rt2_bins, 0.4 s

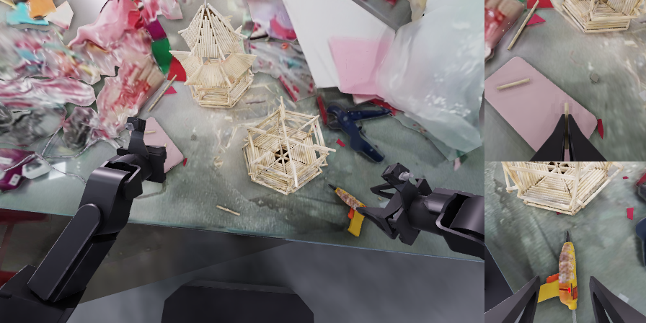R 445 -281 78, 36 45 -82, 78 -63 0, 53. L 553 187 49, 72 -13 -68, -15 -99 2, 3. Camera 330 -40 551, 37 5 -93, 6 -100 -3

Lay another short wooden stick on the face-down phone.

0 128 128 128 128 128 128 116 145 142 124 128 127 78 255
